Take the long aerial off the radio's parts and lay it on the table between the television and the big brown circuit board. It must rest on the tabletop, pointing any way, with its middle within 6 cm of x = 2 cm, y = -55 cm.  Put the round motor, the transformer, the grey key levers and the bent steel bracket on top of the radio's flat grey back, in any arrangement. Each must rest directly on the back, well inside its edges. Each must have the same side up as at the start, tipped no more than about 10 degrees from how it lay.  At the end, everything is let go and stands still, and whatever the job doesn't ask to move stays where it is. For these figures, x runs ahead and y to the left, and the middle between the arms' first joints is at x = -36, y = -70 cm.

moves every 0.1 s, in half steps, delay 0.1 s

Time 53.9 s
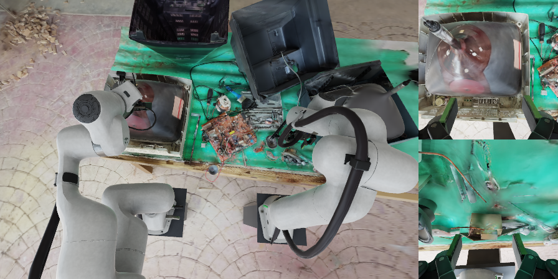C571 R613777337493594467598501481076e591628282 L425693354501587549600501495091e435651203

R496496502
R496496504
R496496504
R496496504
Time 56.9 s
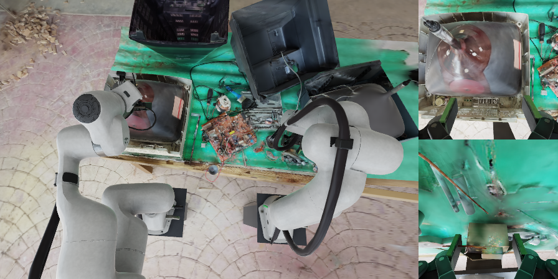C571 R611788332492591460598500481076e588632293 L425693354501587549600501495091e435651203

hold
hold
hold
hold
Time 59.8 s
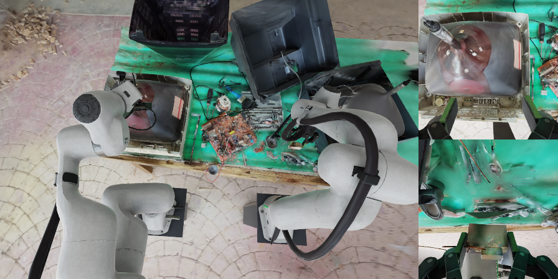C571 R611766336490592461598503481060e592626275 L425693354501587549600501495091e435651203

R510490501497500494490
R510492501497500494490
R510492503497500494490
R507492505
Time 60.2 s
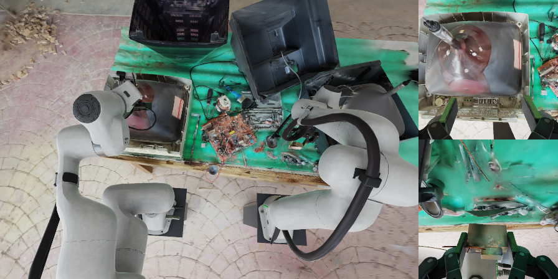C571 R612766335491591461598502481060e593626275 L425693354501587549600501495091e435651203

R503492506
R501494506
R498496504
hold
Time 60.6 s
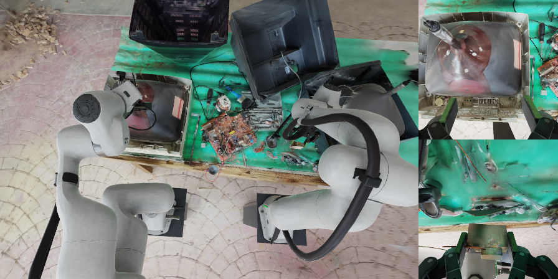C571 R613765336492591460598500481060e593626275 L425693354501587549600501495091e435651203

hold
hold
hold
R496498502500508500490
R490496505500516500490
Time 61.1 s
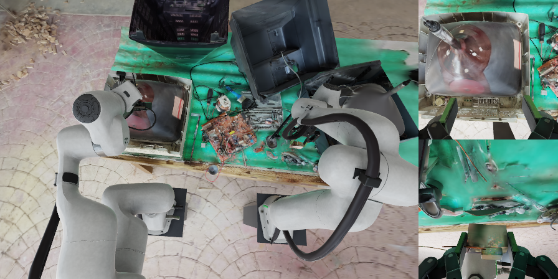C571 R613764336492591460598500480060e593626275 L425693354501587549600501495091e435651203

R481490514500528500490
R472488521502540502490
R465486530502548504490
R461484532502552504490
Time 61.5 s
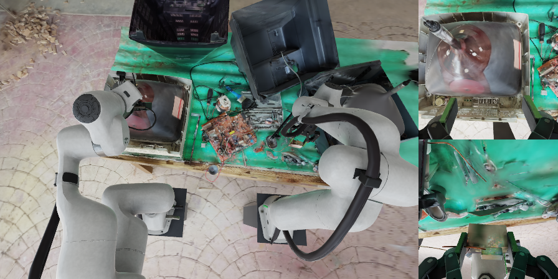C571 R610763338487592462594498465060e593626274 L425693354501587549600501495091e435651203

R462486536500554504490
R462488538500556504490
R462490542500556504490
R464494544500556502490
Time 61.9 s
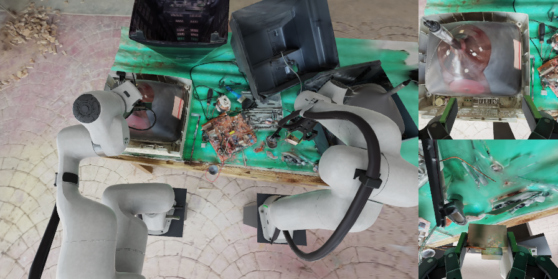C571 R605761343477592467581499442060e593626274 L425693354501587549600501495091e435651203

R467498546500556502490
R467502550500558502490
R467506554502558502490
R468510560502558500490
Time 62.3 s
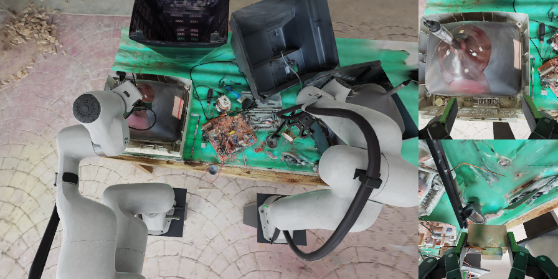C571 R601759348468591474562499422060e593626274 L425693354501587549600501495091e435651203

R469514564502556500490
R469518566502556500490
R471522567502556498490
R473526569502558498490
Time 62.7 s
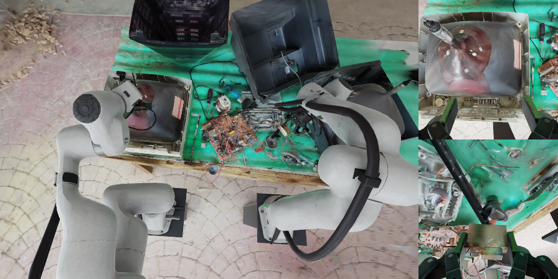C571 R595758355462591484539500408060e592626275 L425693354501587549600501495091e435651203

R471528571502558498490
R472530573502558498490
R472534575500558498490
R472536575500558496490
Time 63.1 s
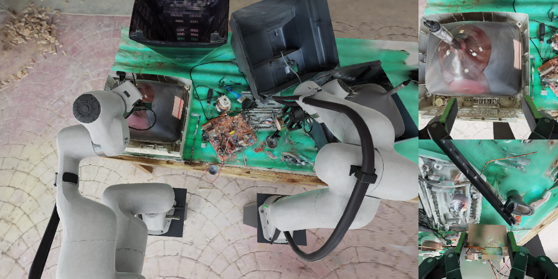C571 R590759364459591495513500401060e590626278 L425693354501587549600501495091e435651203

R470540580500558496490
R468544582500558496490
R466550582500558496490
R464556580500558496490
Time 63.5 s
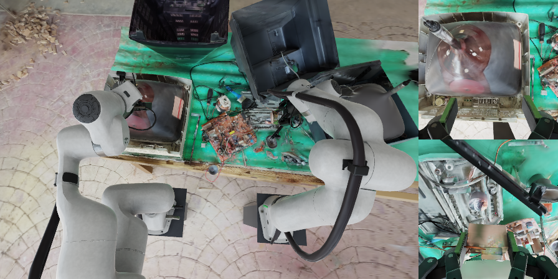C571 R584762374459591505485499401060e587628283 L425693354501587549600501495091e435651203

R467566568500552496490
R472572555500546496490
R482570542500538496490
R495568531499532494490
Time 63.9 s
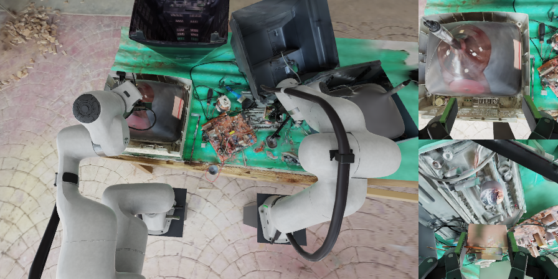C571 R576769382460591514465499406060e583630289 L425693354501587549600501495091e435651203

R504562522501528494490
R510554517501524494490
R513544513501518494490
R517540510501512494490
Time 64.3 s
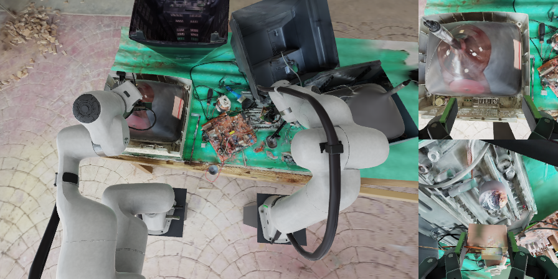C571 R574774384462591517456498410060e580633293 L425693354501587549600501495091e435651203

R517538512502510496490
R519538512502508496490
R519536510501506494490
R519536508503504494490
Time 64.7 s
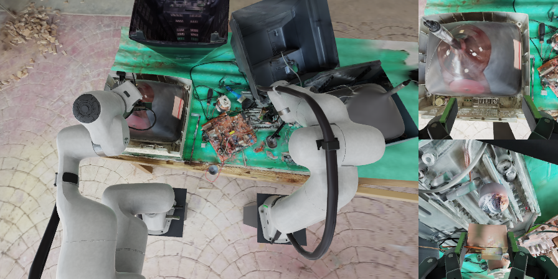C571 R574776384462591517454497411060e579634295 L425693354501587549600501495091e435651203

R519532506503504494490
R521528506503504494490
R521526506503504494490
R521524506504504496490
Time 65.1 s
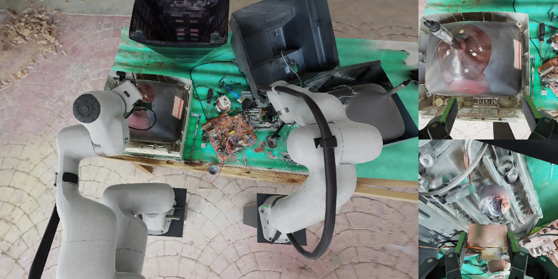C571 R574777385462591517454497411060e579634296 L425693354501587549600501495091e435651203

R520524502504504496514
R522524496504504496514
R519522494502504496514
R517520494502502496508
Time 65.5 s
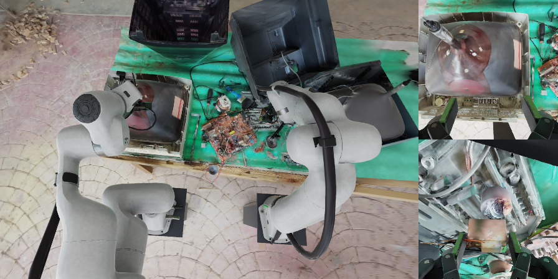C571 R574778385463591518453498412074e578634297 L425693354501587549600501495091e435651203

R517518494
R517520494
R517520494
R517520494
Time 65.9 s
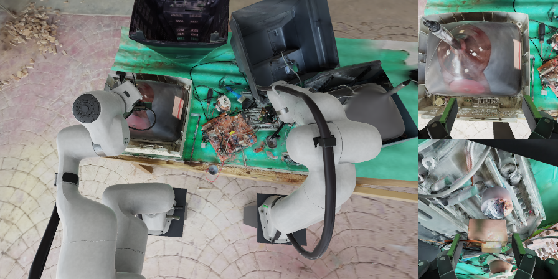C571 R575778385463591518453499412074e578635297 L425693354501587549600501495091e435651203

R513518493
R509514491
R503508494
R502502496
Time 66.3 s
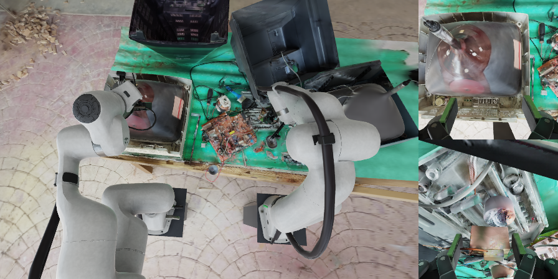C571 R577780385465592519453500412074e579635298 L425693354501587549600501495091e435651203

hold
R500496498
R500496498
R498496498
R498496498
R498496498
R498496498
R498496498
R498496498
R506476495
R513458491
R522436480500498500500
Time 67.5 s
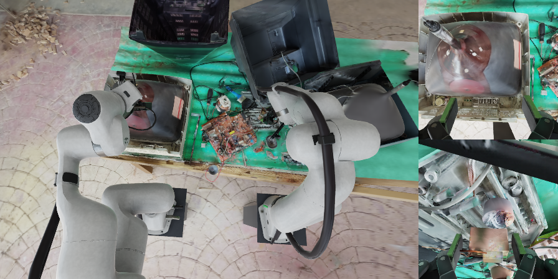C571 R577779385465592519453500412074e579634296 L425693354501587549600501495091e435651203

R528422465500496502500
R528430441498492504500
R524444419497488506500
R522462403495486509500
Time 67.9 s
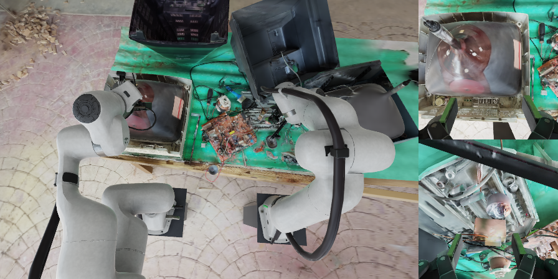C571 R582770380465591520456503410074e583630288 L425693354501587549600501495091e435651203

R523474397497484508500
R525482397497482508495
R527484397499482508495
R527486399499484508492
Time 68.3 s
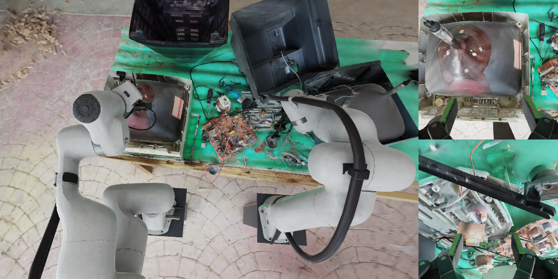C571 R586768367462591517462501407069e589626277 L425693354501587549600501495091e435651203

R528486401499484508500
R526490401499484508492
R524494403499486506500
R522498403499486506492
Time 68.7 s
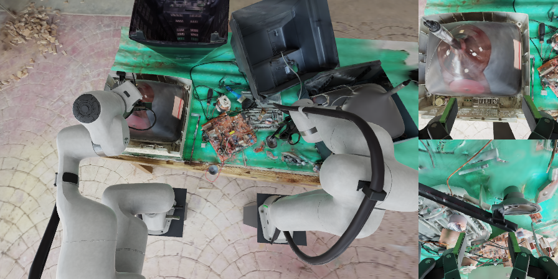C571 R591768353459590514469501405060e593624268 L425693354501587549600501495091e435651203

R518502402499488506495
R516506402501488508492
R514508408501490508500
R509504431501492506500
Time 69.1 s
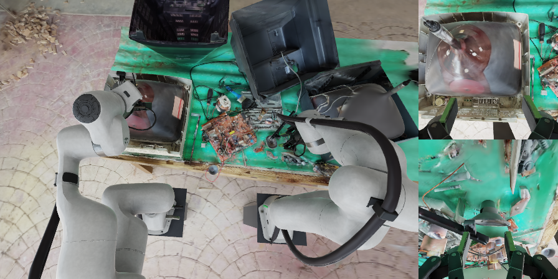C571 R594771338457589512474501403051e596624259 L425693354501587549600501495091e435651203

R508502441501494506500
R507502451500494504500
R509504453
R512504459
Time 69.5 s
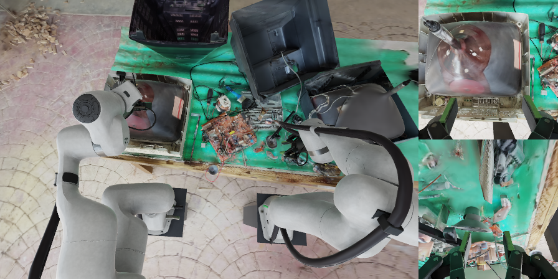C571 R595772332456589512476501403051e597624254 L425693354501587549600501495091e435651203

R511502471
R510502477
R510504481
R512506481
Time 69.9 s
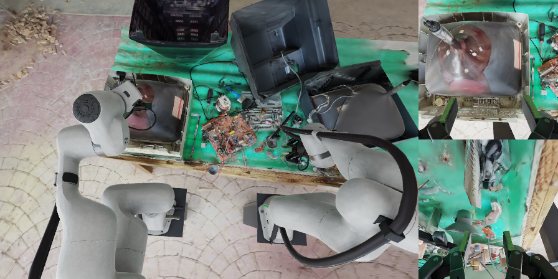C571 R595773328455588512476501403051e597624252 L425693354501587549600501495091e435651203

R514508480498498500500
R514508480
R514508480
R515506486
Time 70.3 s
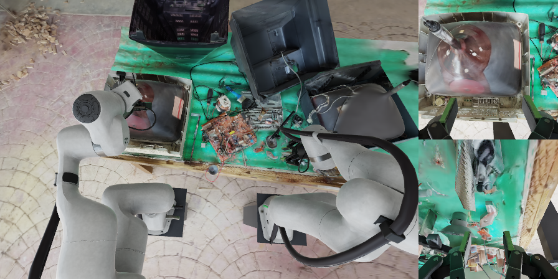C571 R595774325454588511477500403051e597624252 L425693354501587549600501495091e435651203

R515504490e494500505
R513502495
R512500497
R510500499
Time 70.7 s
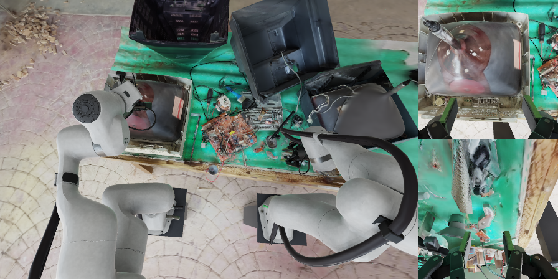C571 R596774324455588511477501403051e597624251 L425693354501587549600501495091e435651203

R508500499
R506500499
R504500500
hold
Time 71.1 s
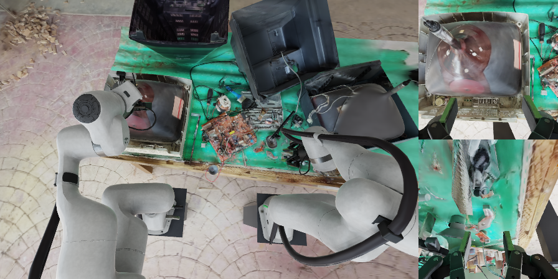C571 R597774324455588511477501403051e597624251 L425693354501587549600501495091e435651203

hold
hold
hold
hold
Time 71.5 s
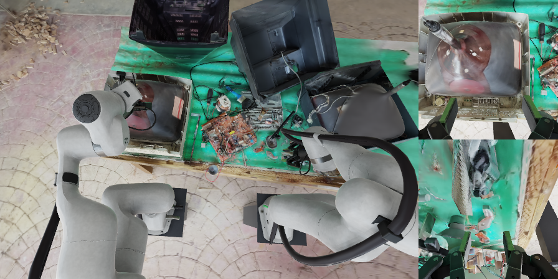C571 R597774324455589511477501403051e597624251 L425693354501587549600501495091e435651203

hold
hold
hold
hold
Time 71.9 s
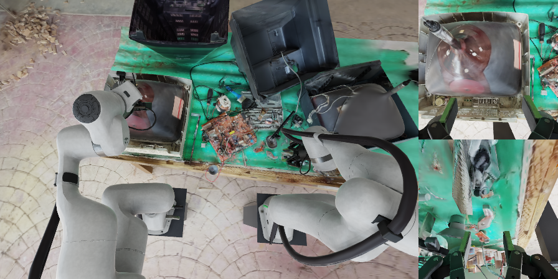C571 R597774324455588511478500403051e597624252 L425693354501587549600501495091e435651203

hold
hold
hold
hold
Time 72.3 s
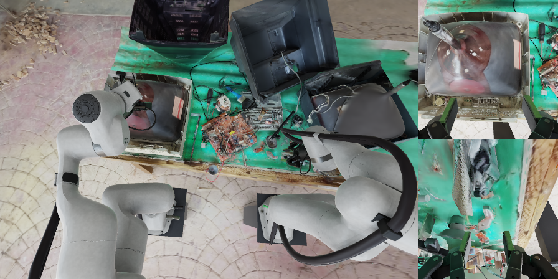C571 R597774324455588510478500403051e597624253 L425693354501587549600501495091e435651203

hold
R490510501496502496500
R482522502491502493500
R472536503487504487494
R466546506484506482494
R471550507486506481494
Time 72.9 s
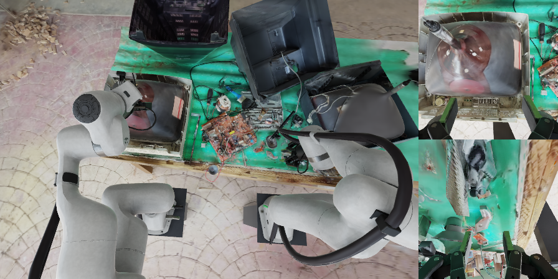C571 R594777324457590506477495403045e596624257 L425693354501587549600501495091e435651203

R477550507488506483500
R487548507493504487500
R495544509497504490500
R501534508501502492500
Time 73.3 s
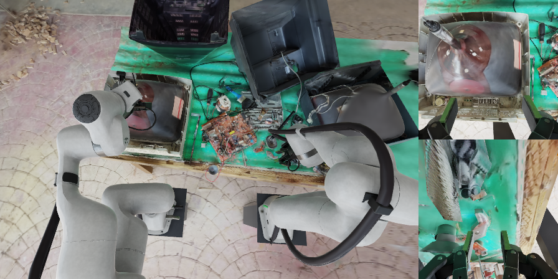C571 R589783324461592501474491404044e593624266 L425693354501587549600501495091e435651203

R505532508503500494500
R507528507503500494500
R507522507503498494500
R507522505503498494500
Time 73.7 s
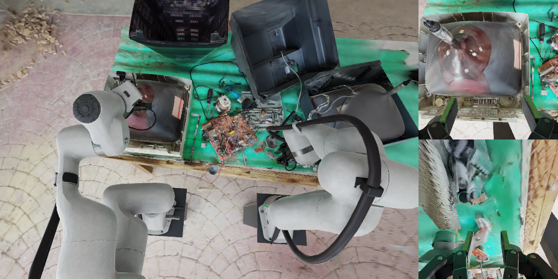C571 R588786325461592501473490404044e591625273 L425693354501587549600501495091e435651203

R505524506503498494500
R504526504503498494500
R504526504503498492500
R506522503503498492500
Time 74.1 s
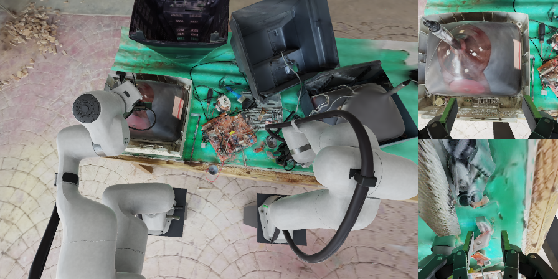C571 R588788325461592502473490404044e590626277 L425693354501587549600501495091e435651203

R508516501503498492500
R510512499503498494500
R510508499503498494500
R510506501503498494500
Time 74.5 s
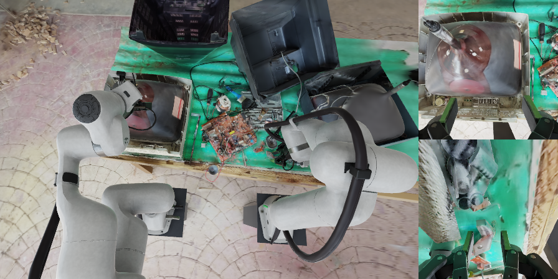C571 R587790325462592501473490404044e588627280 L425693354501587549600501495091e435651203

R510506501503498494500
R508504499503498494500
R506504499
R504502498
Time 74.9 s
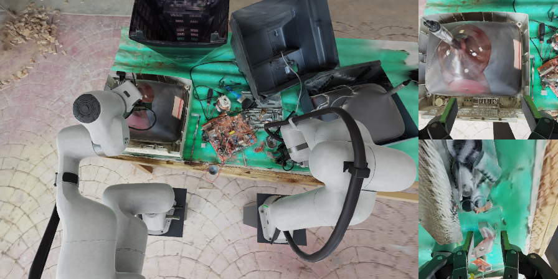C571 R588790326464593502474492404044e588627280 L425693354501587549600501495091e435651203

R502500496
hold
hold
hold
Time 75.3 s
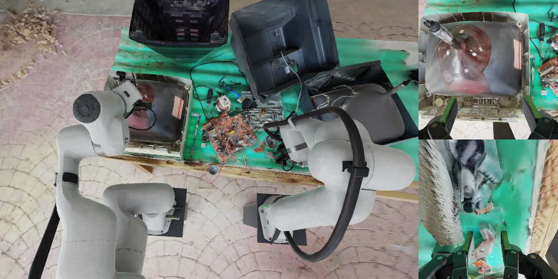C571 R589791326465594502474492404044e588627281 L425693354501587549600501495091e435651203

hold
hold
hold
hold
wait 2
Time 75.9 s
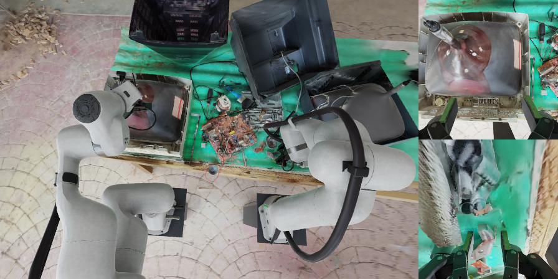C571 R589791325465594502474492404044e588627281 L425693354501587549600501495091e435651203

hold
R498498502500500502460
R498498502502500502460
R498498502502500502460
R498498502500502502469
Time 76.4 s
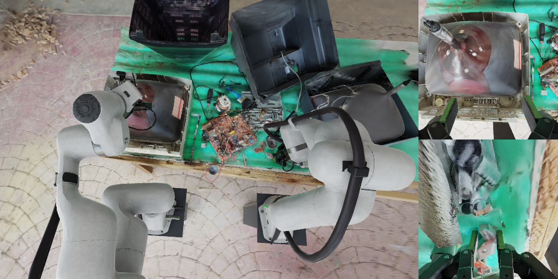C571 R589791325465594502474492404030e588627280 L425693354501587549600501495091e435651203

R498498500500502500470
R498498500500502500470
R500486500500502500470
R504476498
R508466497
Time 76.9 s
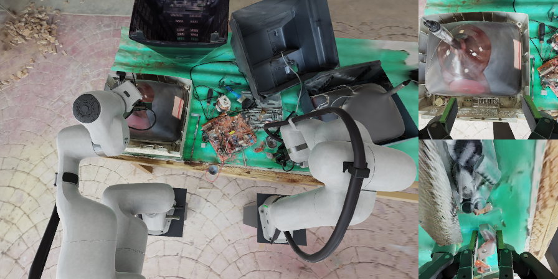C571 R589789325465593502475493404030e589626277 L425693354501587549600501495091e435651203

R510458497
R512448497
R514440497
R516424496
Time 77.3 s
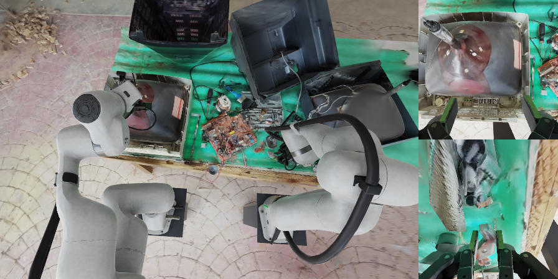C571 R591784326466594502475493403030e592625268 L425693354501587549600501495091e435651203

R514408497
R512412497
R510420497
R505448493
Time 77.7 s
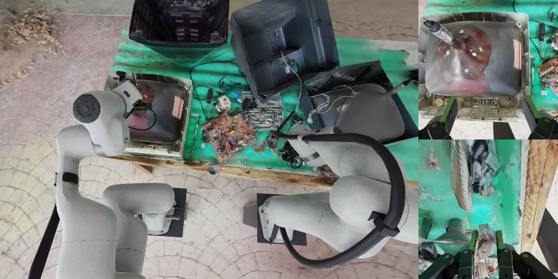C571 R593773327464593503475494403030e595624253 L425693354501587549600501495091e435651203

R503472490
R503490488
R503498488492500499490
R505502489492500499490
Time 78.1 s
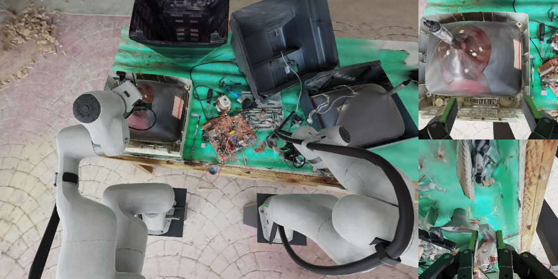C571 R593769327463593505474495404030e594624244 L425693354501587549600501495091e435651203

R505502491492500499490
R507500493494502499490
R506500497
R504500502
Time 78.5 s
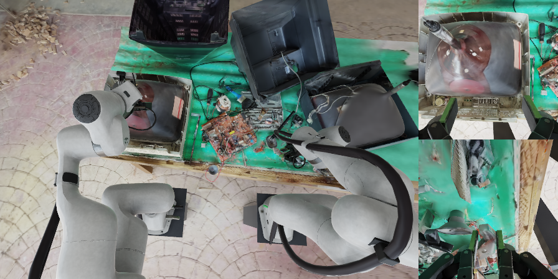C571 R593769325464593503474493404030e594624244 L425693354501587549600501495091e435651203

R502498504
R502498504
R502500504
hold
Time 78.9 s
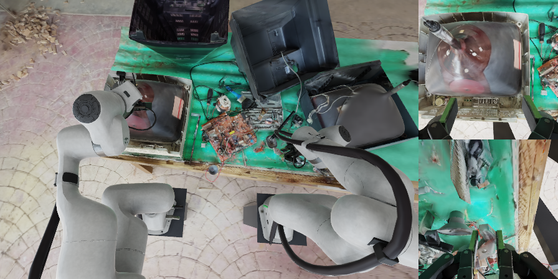C571 R593769325464593503473493404030e594624244 L425693354501587549600501495091e435651203

hold
hold
hold
hold
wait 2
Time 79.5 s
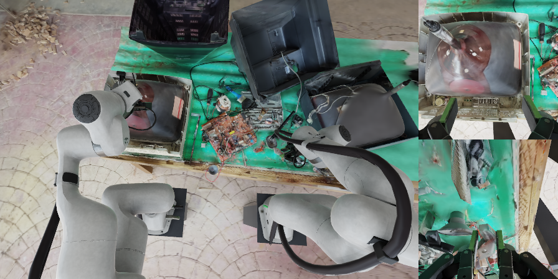C571 R594769325464593502473492404030e594624245 L425693354501587549600501495091e435651203

hold
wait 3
R498488518502504500490
R498478536502508500490
R500470560502514500490
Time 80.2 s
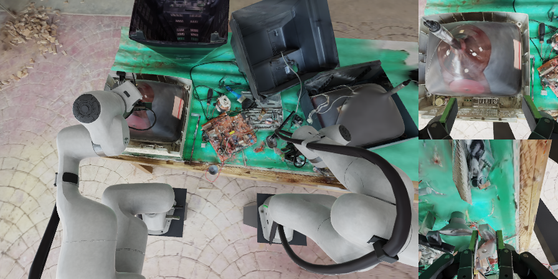C571 R594769327465593503472493404030e593624245 L425693354501587549600501495091e435651203

R500466576500516500490
R501472588500518500490
R502480594498520500490
R502490596498520502490
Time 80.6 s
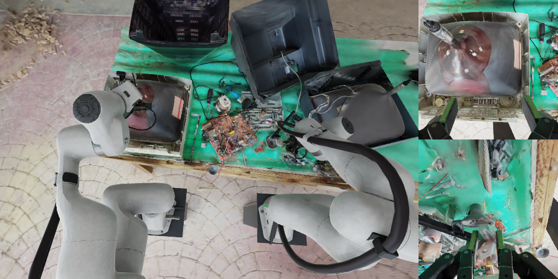C571 R596763338466594508465495407030e593624249 L425693354501587549600501495091e435651203

R504498596498522500490
R506504598498522500490
R507508600498522500490
R507514604498520498490
